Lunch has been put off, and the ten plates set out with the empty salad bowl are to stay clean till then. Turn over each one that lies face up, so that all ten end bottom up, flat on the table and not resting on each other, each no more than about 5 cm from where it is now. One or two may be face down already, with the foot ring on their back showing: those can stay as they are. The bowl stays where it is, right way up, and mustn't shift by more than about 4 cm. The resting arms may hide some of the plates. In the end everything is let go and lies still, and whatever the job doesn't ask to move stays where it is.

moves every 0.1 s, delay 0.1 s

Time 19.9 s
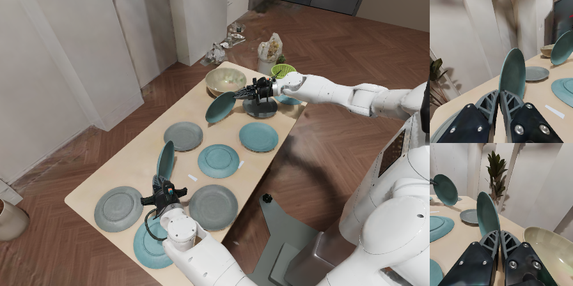C550 R521673470402521498491466594003e640636416 L448673360457522588588533534003e535642253

R491487491550484503498 L509486516480512544498
R491491488550484504498 L511490518480512543498
R493496488544487504498 L513494518482511540498e495496502
R494498488538488504498 L513496517483510537498e497498503
R495503489530490504498 L512502515487508530498
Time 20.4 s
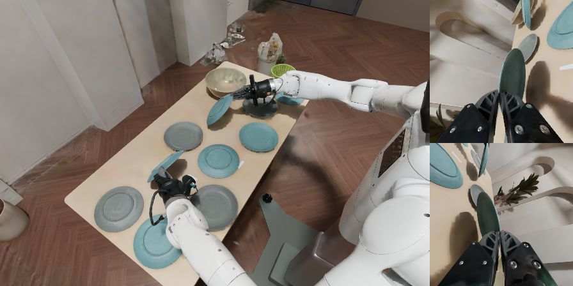C550 R517670463403521490477405520003e638632419 L453671367457522588531595491003e531637252

R496506493522493503498 L510506513490507523498
R498511496512496501498 L506510508495504512498
R498510500505499501498 L502508505499501504498
R499506502 L501505503
R500502502 L501503503
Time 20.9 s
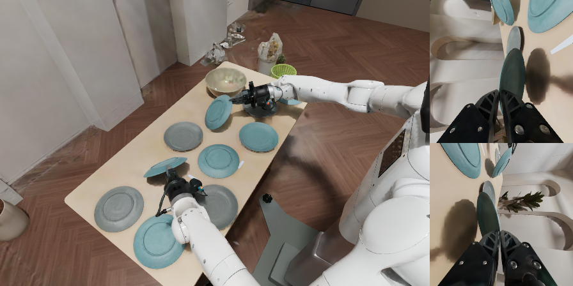C550 R516674461403520487480402497003e636633419 L455674370458520588508598481003e530637253

R501501502 L501501502
R501501502 L502500502
L502500502
R501501502 L502500502
L501500502
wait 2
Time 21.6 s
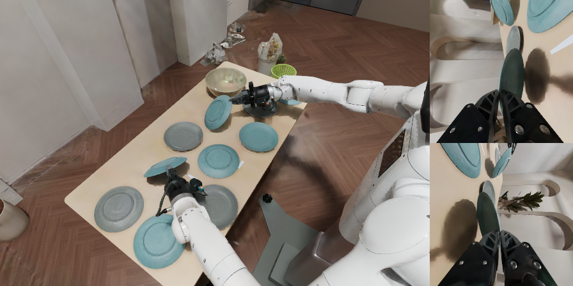C550 R515674461403520487480402497003e636633419 L455674370458521588509598481003e530638254

hold
hold
R502499501500500500540 L502499498500500500540
R505498501500500500540 L502498496500500500540
R509503500500500497540 L503504490497500499540
R513510499500500494522 L503510485494500497521
